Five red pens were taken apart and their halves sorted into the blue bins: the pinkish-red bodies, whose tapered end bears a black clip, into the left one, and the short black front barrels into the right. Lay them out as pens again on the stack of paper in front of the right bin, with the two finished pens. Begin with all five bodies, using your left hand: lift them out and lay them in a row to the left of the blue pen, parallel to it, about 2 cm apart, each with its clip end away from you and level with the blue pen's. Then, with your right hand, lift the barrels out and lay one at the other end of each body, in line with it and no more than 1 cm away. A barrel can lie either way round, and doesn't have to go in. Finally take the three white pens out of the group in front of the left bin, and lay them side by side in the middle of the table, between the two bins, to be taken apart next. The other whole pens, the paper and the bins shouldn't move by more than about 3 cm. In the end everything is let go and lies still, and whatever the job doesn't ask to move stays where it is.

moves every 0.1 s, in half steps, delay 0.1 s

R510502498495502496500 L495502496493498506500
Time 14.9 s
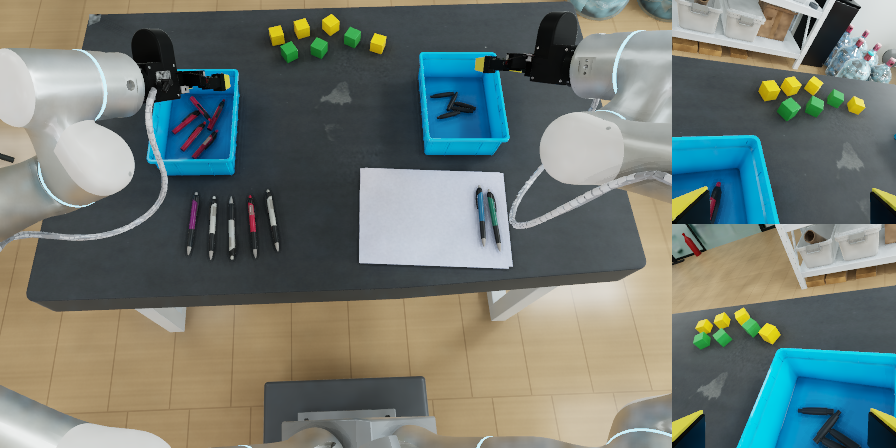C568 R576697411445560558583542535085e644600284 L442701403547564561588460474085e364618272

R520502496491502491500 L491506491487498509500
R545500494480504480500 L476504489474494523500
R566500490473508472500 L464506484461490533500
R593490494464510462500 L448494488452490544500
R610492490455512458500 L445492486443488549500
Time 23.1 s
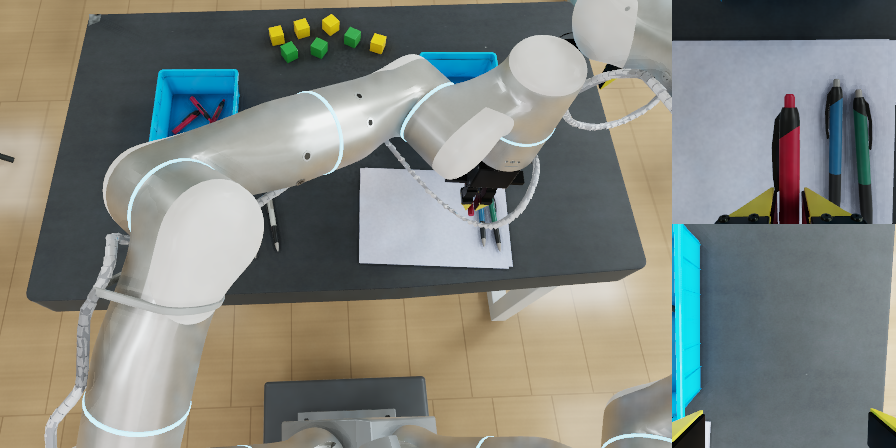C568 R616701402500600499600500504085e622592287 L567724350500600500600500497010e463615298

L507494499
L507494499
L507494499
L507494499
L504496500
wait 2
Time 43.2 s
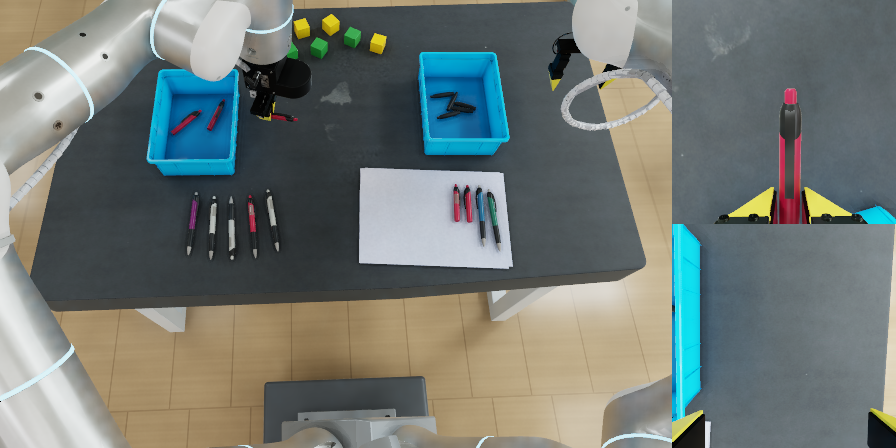C568 R616701402500600499600500504085e622592287 L470721396499600494481494402010e403618302

L613514448493442501491
L612514445491442500491
L612514447492442499491
L609514448494442499491
L610514446495440498491
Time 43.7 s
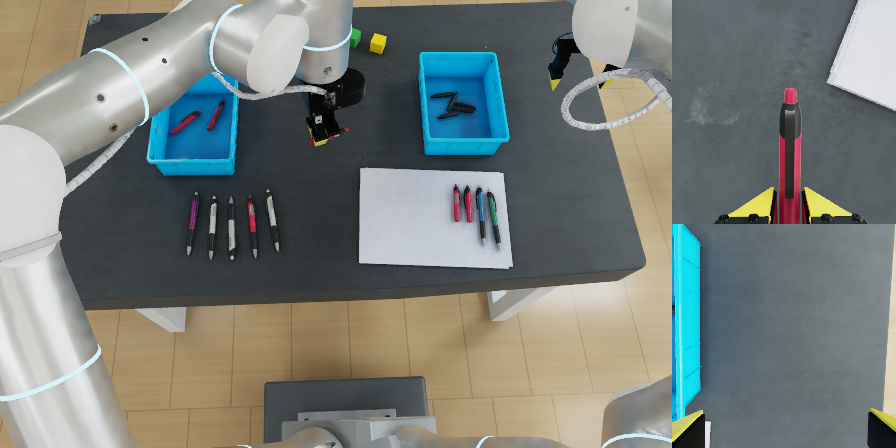C568 R616701402500600499600500504085e622592287 L496724383505599488539487409010e415618305

L611516443493440497491
L610516440493442497491
L610518442495444496491
L611518438495446496491
L613518435495448496491
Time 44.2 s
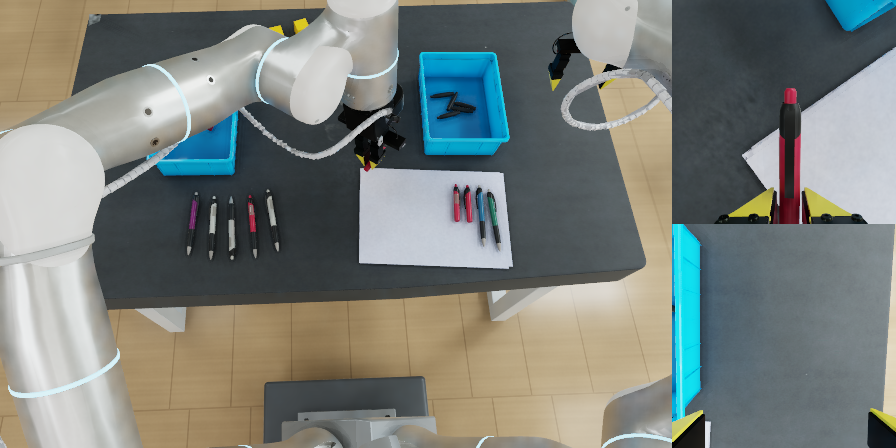C568 R616701402500600499600500504085e622592287 L523727372516598490583482447010e424618307

L616520432495450496491
L620520429497454497491
L608526435497464497491
L600530440499472497491
L569540459498480499491
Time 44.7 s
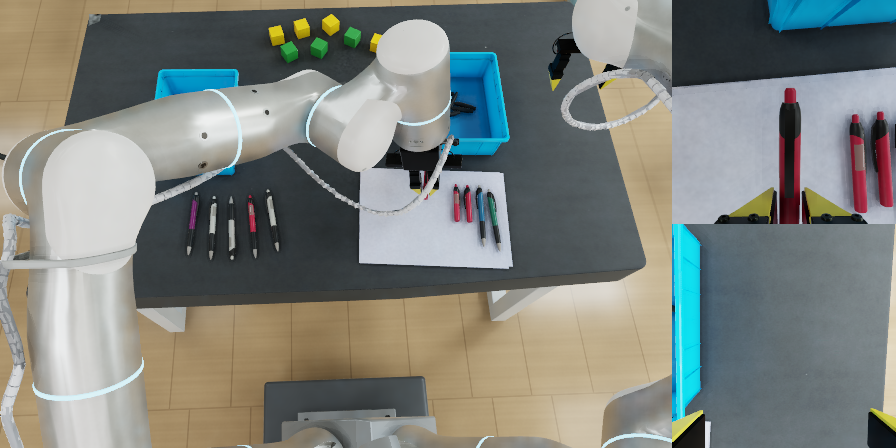C568 R616701402500600499600500504085e622592287 L550730359524597497597476489010e436618307

L546546470500488500491
L524542487500494500491
L512534492
L508520497
L504512500
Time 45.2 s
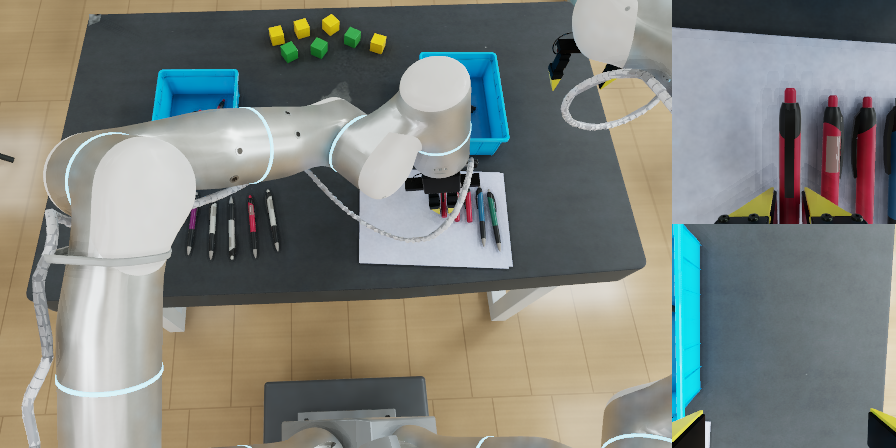C568 R616701402500600499600500504085e622592287 L558739354524597499597476497010e444621308

L504506502
hold
hold
hold
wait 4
L500500500500500500514
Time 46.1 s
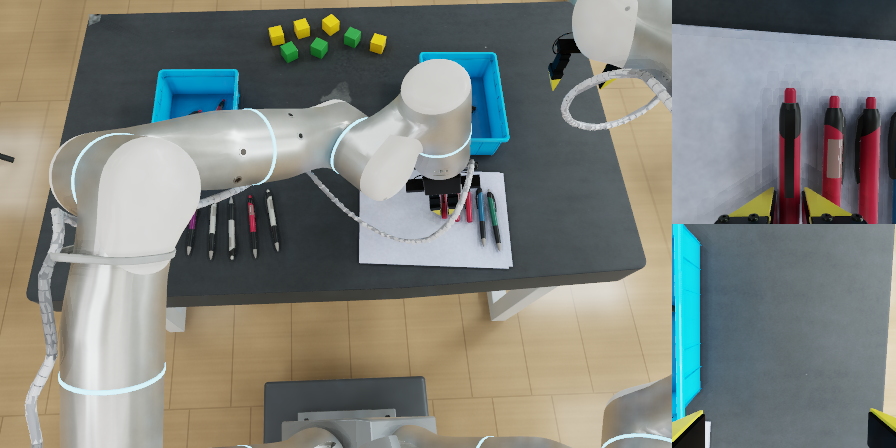C568 R616701402500600499600500504085e622592287 L559740354524597499597476497010e445622309

L500498500500500500505
hold
hold
hold
hold
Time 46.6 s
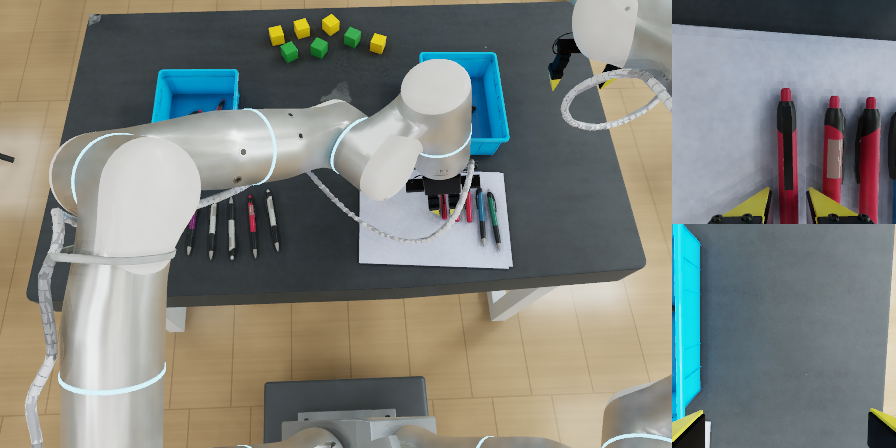C568 R616701402500600499600500504085e622592287 L559740354524597499597476497015e445622309

hold
L498496499
L498494499
L496486498
L495480498
L483466503
L474452508
L438454527501502503500
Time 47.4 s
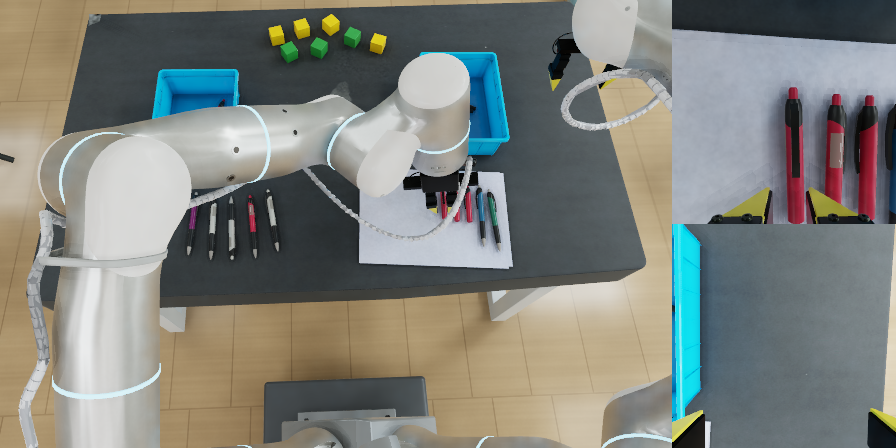C568 R616701402500600499600500504085e622592287 L556736354524597498597476497015e442620307

L407460541501504503500
L378472557500504504508
L364480564499502506508
L361482565501502507505
L364480564502504505500
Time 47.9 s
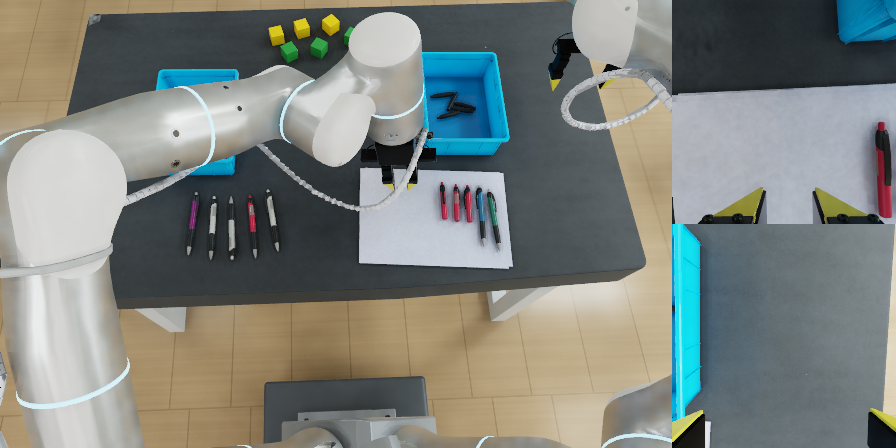C568 R616701402500600499600500504085e622592287 L532729364519598497598480491022e428614304

L362480563502504505500
L361482565501504507500
L361482565503506508500
L365480566503506508500
L364480564503504508500
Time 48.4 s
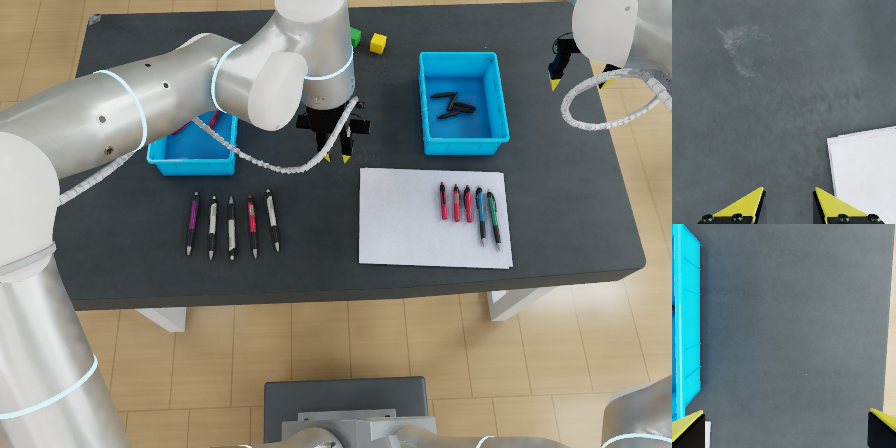C568 R616701402500600499600500504085e622592287 L500725377513599496597487482022e414611300

L363480565503504508500
L361480565503504508500
L361482565504504506500
L361482565504504506500
L360482562503504508500
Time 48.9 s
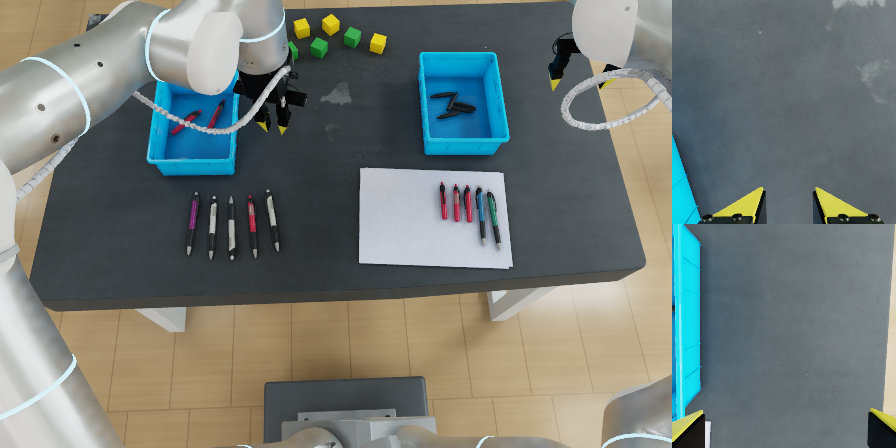C568 R616701402500600499600500504085e622592287 L469721391506600498596494474022e405611297

L362488563504502506500
L364494564504502506500
L383520550
L408542540501500503500
L448548518
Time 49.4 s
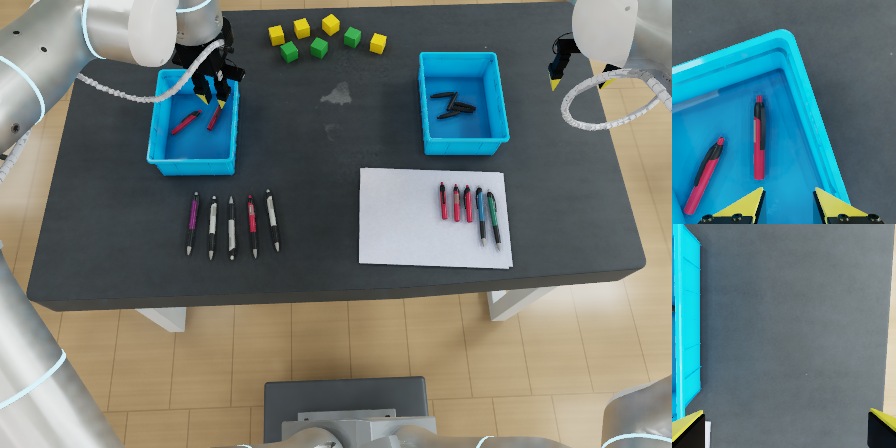C568 R616701402500600499600500504085e622592287 L439721405501600500595499469022e398614297

L478546505
L498526499
L501512498
L500504500
hold
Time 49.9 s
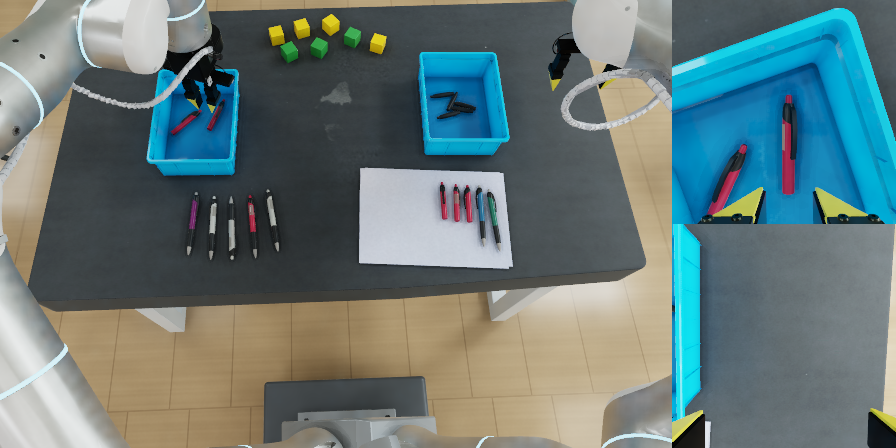C568 R616701402500600499600500504085e622592287 L435727406501600500595499469022e397617299

L500504500
L500504500
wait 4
L500510500
L500522500
L500544496
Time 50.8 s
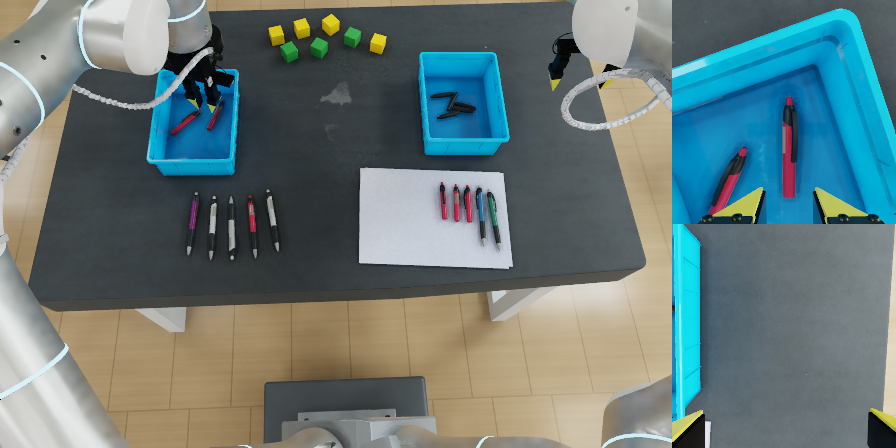C568 R616701402500600499600500504085e622592287 L435728407501600500595499469022e397618300

L499564493
L500562491
L498552490
L498534495
L499526497
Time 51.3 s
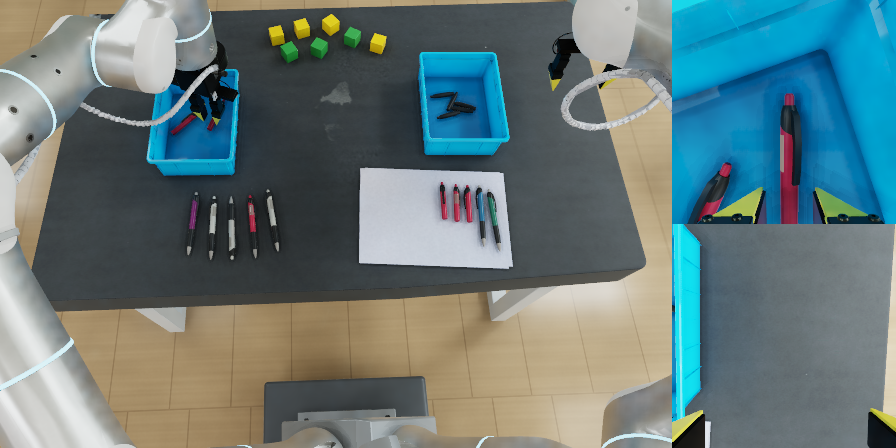C568 R616701402500600499600500504085e622592287 L435740407501600500595499469022e397622303

L499518497
L499512497
L498506499499498502478
L498502499499498502478
L499500497500500500490
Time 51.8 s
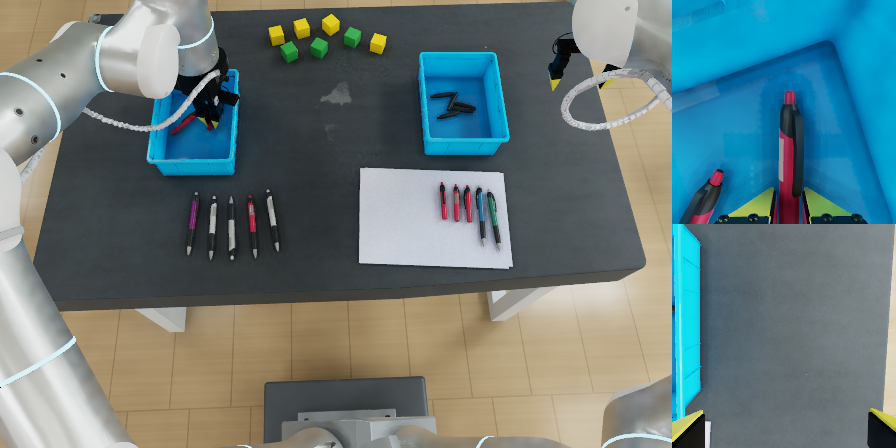C568 R616701402500600499600500504085e622592287 L435742407501600500595499470010e397623304

L499500497500500500491
L499500497500500500491
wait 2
L498496499
L498490499
L500472500
L501456503
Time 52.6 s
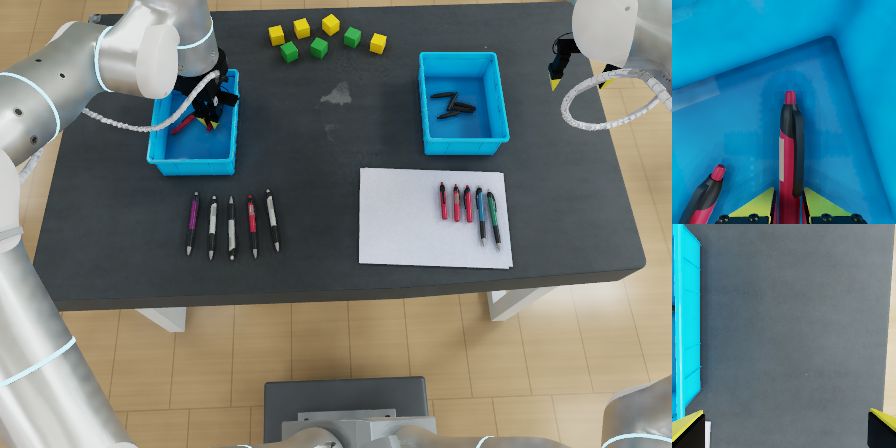C568 R616701402500600499600500504085e622592287 L434742406500600499595499470010e397623303

L504424506
L503400508502498496491
L522398505504496495491
L538410499504494495491
L580446473502496496491
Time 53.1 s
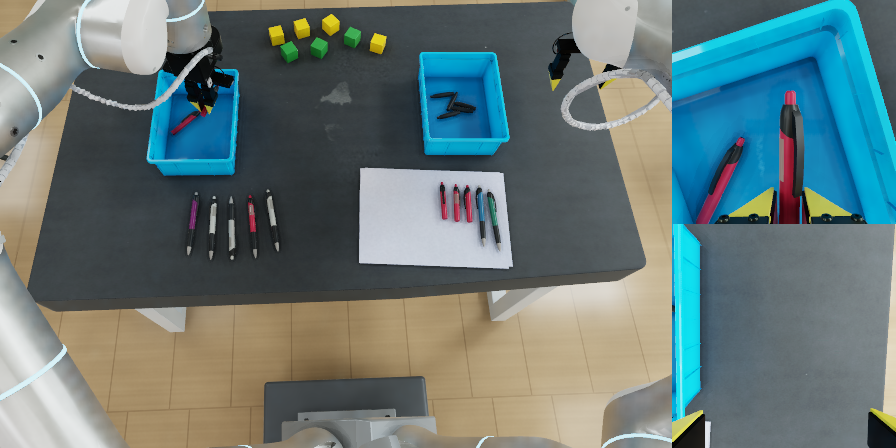C568 R616701402500600499600500504085e622592287 L436725405501600499596498472010e397616298

L612472456501496494491
L634496442499498493491
L638508437497498492491
L638514437497496492491
L639516435497496492491
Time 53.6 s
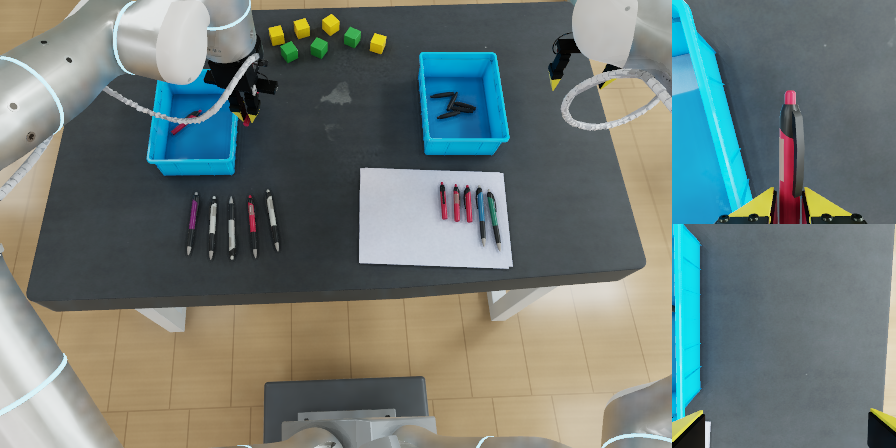C568 R616701402500600499600500504085e622592287 L462721394506600499598494479010e401611296

L640516434497496492491
L640516434498496490491
L640516434498498490491
L638518433497496492491
L640516434497496492491
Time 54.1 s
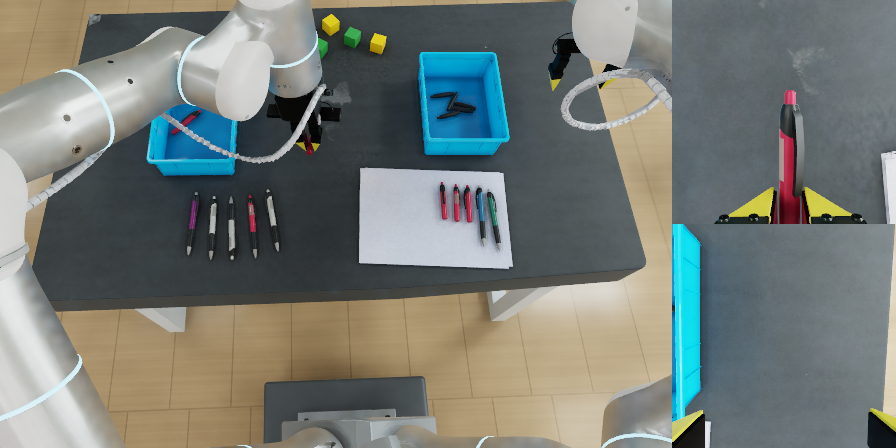C568 R616701402500600499600500504085e622592287 L496725379514599499598486488010e411611299

L640516432497496492491
L638516433499496493491
L638518433499498493491
L639518431499498493491
L639518431499498493491
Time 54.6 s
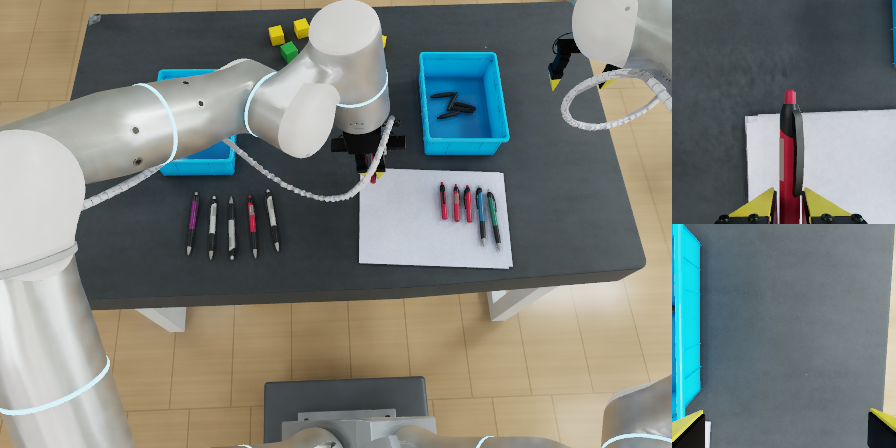C568 R616701402500600499600500504085e622592287 L528729365521598499598479496010e424613303

L623524437
L610530446499502497491
L578538467
L553542480499500497491
L527536493
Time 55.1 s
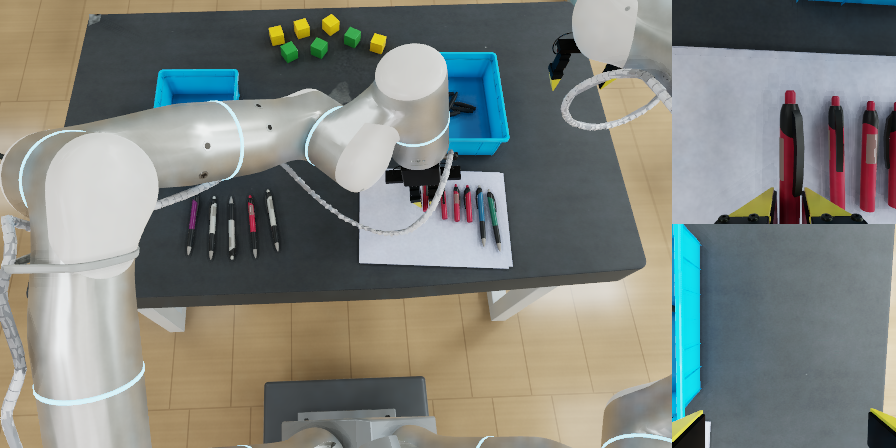C568 R616701402500600499600500504085e622592287 L549735355523597499597477496010e437617306

L512530497
L505520502
L505514502
L504506502
hold
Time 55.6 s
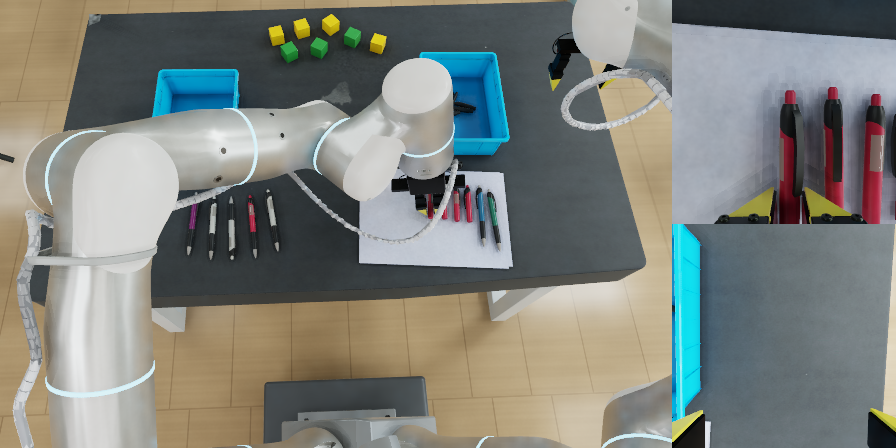C568 R616701402500600499600500504085e622592287 L552740354524597499597476497010e440620308

hold
hold
hold
L501500503500500500514
L501500503500500500505
hold
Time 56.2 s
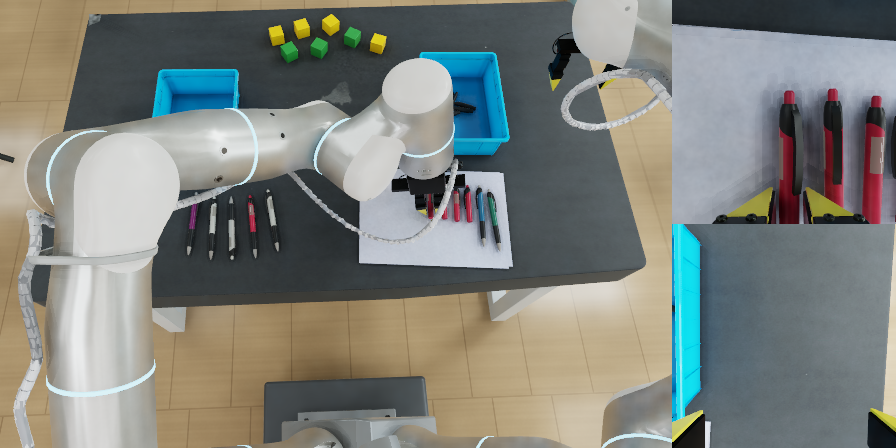C568 R616701402500600499600500504085e622592287 L552740355524597499597476497015e440620308

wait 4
L501496498
L499494497
L496486498
L496478500
L490460502
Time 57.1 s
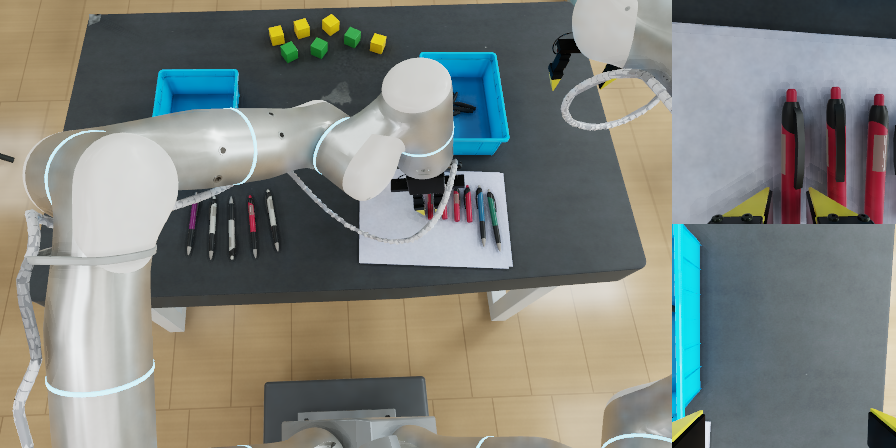C568 R616701402500600499600500504085e622592287 L551740354524597498597476497015e439619308

L483446503500502500500
L456428515502506501500
L430418528504508502500
L399428544504510502508
L381442554504512502508
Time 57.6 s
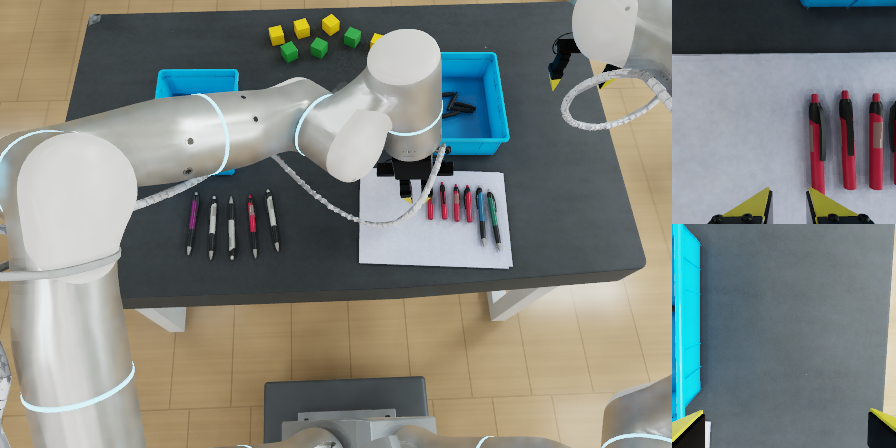C568 R616701402500600499600500504085e622592287 L541727356521598497597478490016e431613303

L366466558502512505505
L364480559502512505500
L365488560502512505500
L363490561502514505500
L365492562504516506500
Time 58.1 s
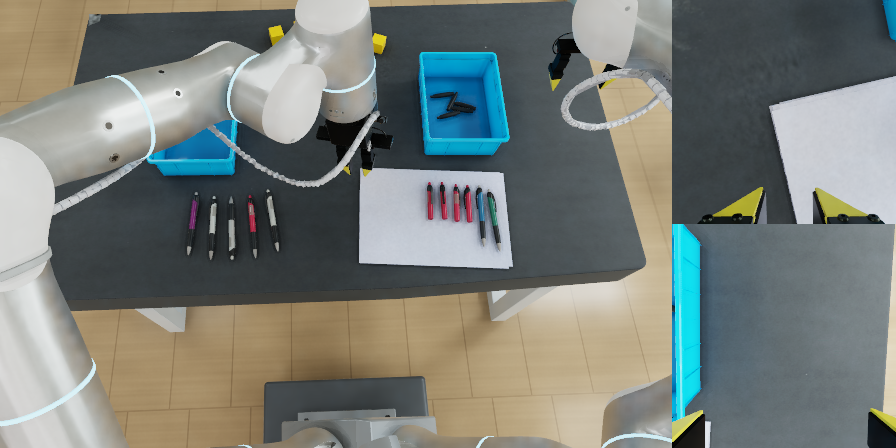C568 R616701402500600499600500504085e622592287 L507722369515599494594484471022e414609298

L365492562504516506500
L365492560504516506500
L365492562504514506500
L363492561504514506500
L364494559506516507500
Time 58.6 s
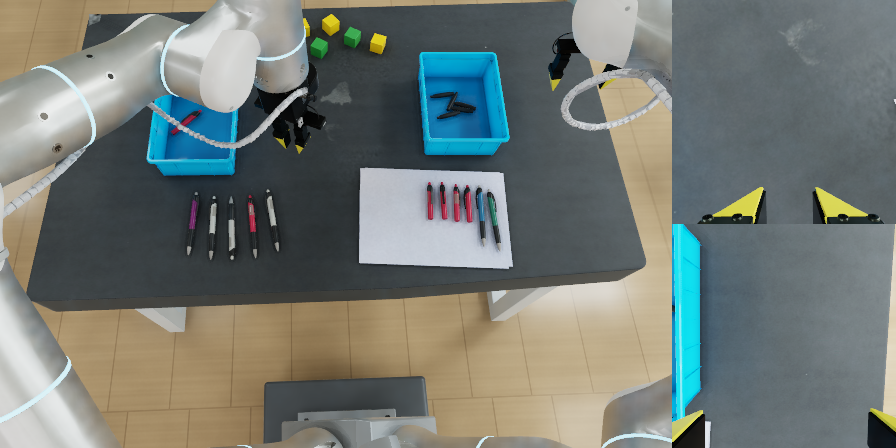C568 R616701402500600499600500504085e622592287 L476721382509599495588490453022e403610295

L364494559506514507500
L364494557504514506500
L362494558505514504500
L362494558505512504500
L361496556505510504500
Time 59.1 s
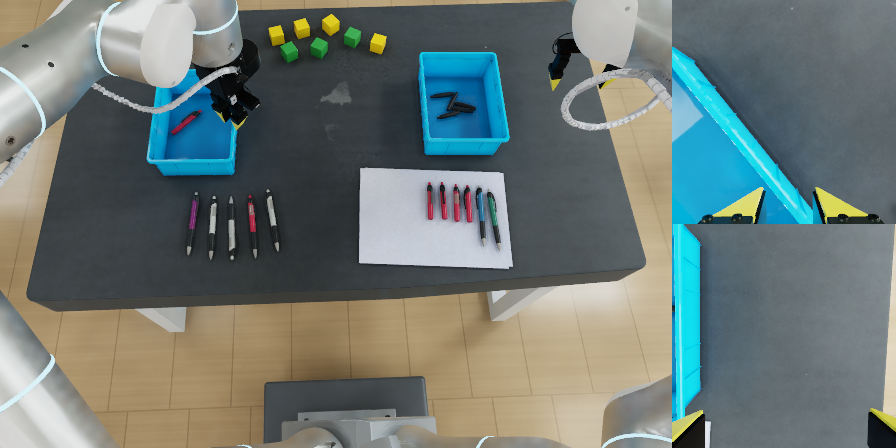C568 R616701402500600499600500504085e622592287 L448721394503600497579495439022e395612294

L363498557505508504500
L385516547503504503500
L404532538503502503500
L445538519
L477536507500502500500
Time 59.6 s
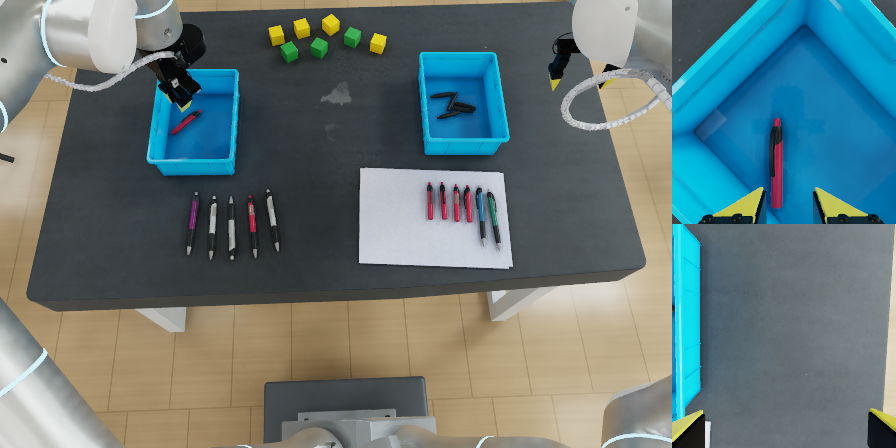C568 R616701402500600499600500504085e622592287 L421724405500600500574499433022e390616294

L497520501
L501508498
hold
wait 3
L500510500
L499520502
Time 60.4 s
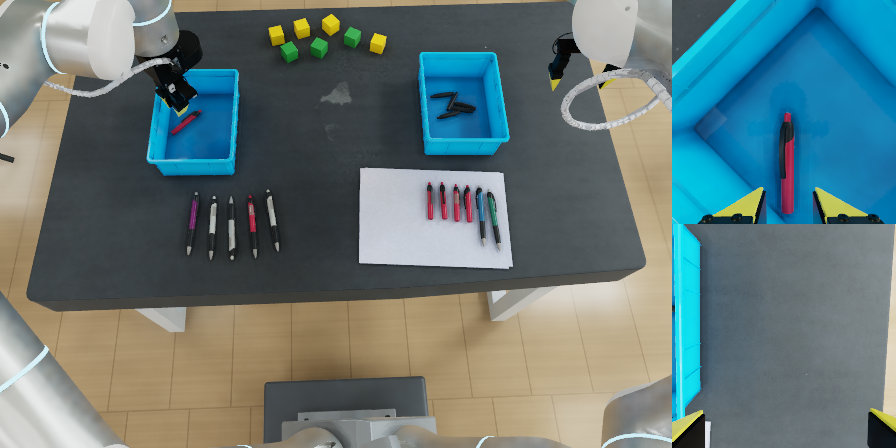C568 R616701402500600499600500504085e622592287 L419728406501600500574500432022e389618296

L498544499
L499562497
L501562492
L500554491
L500536496
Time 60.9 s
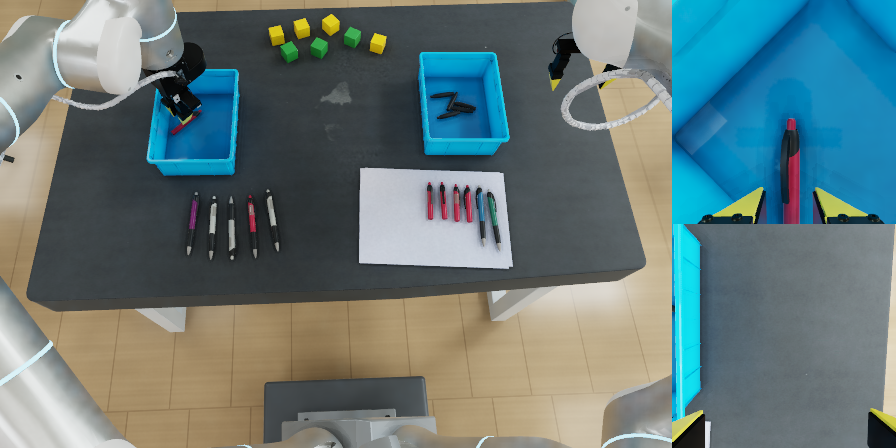C568 R616701402500600499600500504085e622592287 L419738406501600500573500432022e388622298

L499528497
L499518497
L499512497
L498506499499498502478
L500504500499498502478
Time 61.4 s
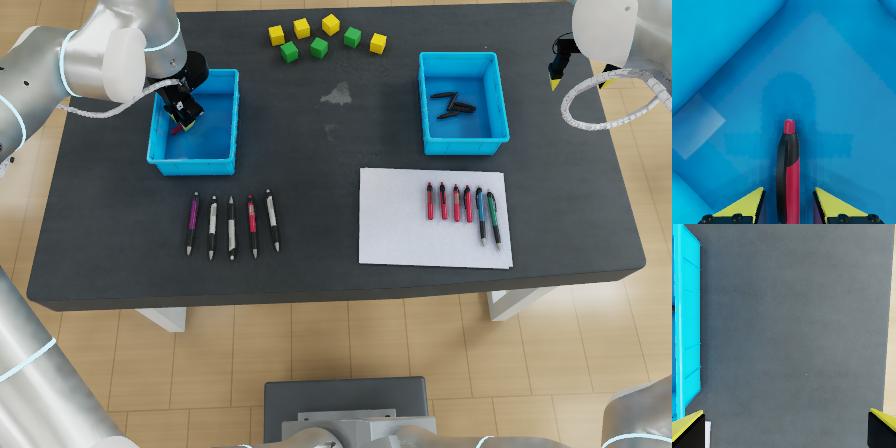C568 R616701402500600499600500504085e622592287 L419742405501600500574499432017e388624299

L500504500500500500490
L501502498500500500490
L501502498500500500490
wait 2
L499496497
L499492497
L501476498
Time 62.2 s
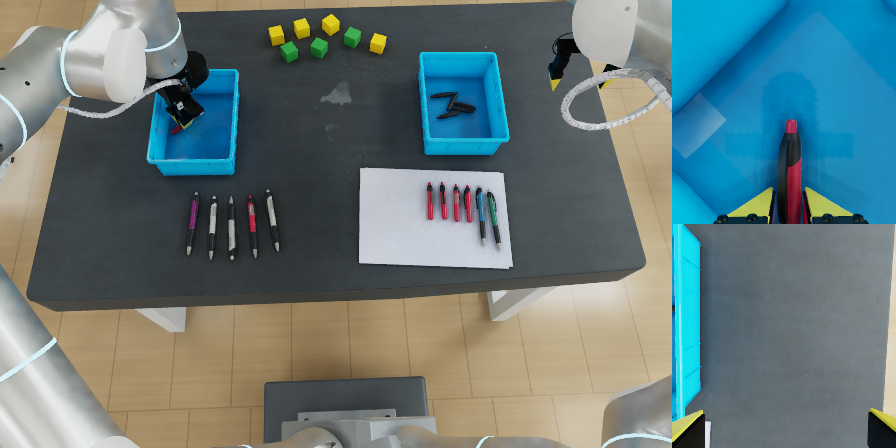C568 R616701402500600499600500504085e622592287 L419742405500600500574500433011e388623299

L502458501
L517428501501496498490
L530408496501492498490
L567406488502490496490
L596414477502488495490
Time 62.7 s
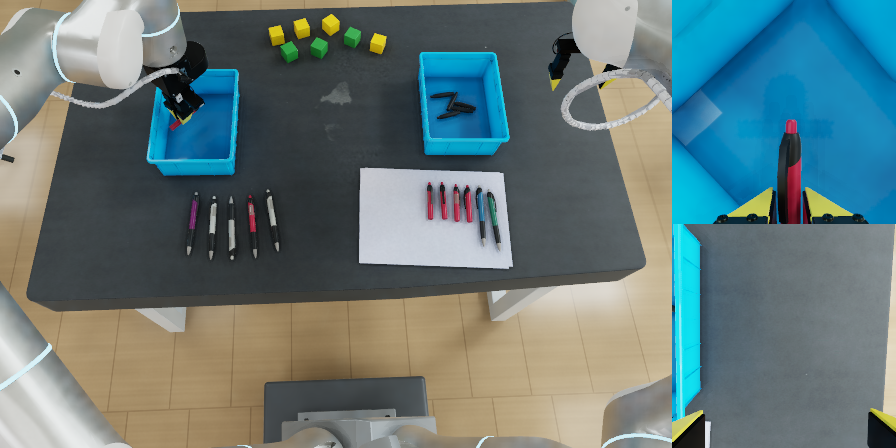C568 R616701402500600499600500504085e622592287 L424728402501600497578498438011e390618296

L622440463501488494490
L632460454498486495490
L637478450496486494490
L639490449496486494490
L640500447496484494490
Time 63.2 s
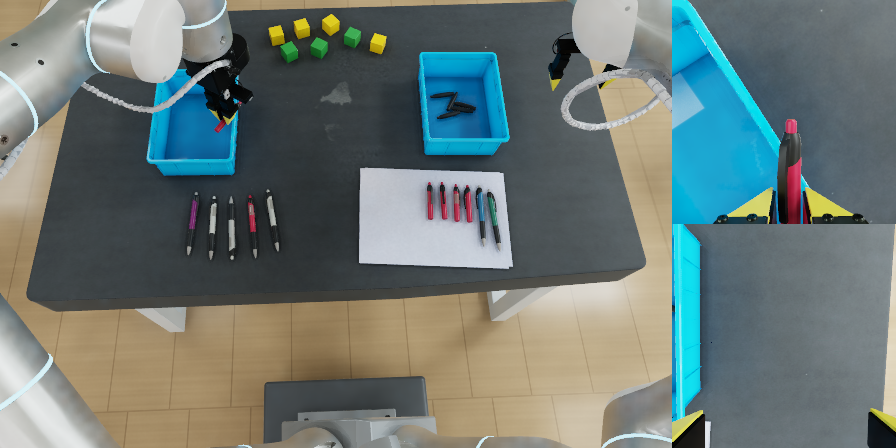C568 R616701402500600499600500504085e622592287 L451720393505600496587494450011e396612294

L641504445497484492490
L639506444497484492490
L637506443497484492490
L639506444497484492490
L639504444497484492490
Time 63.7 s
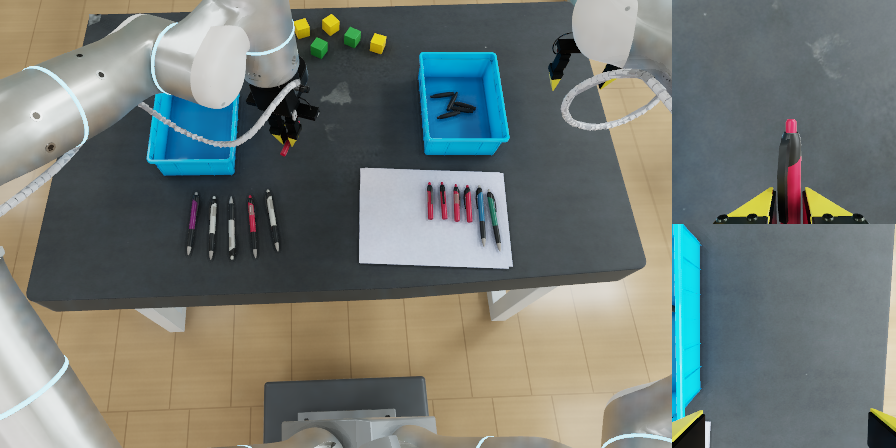C568 R616701402500600499600500504085e622592287 L483721381512599496594487469011e404610296

L640506442497484492490
L638506442499484493490
L638508442499486493490
L639508440499488493490
L637520443498488495490
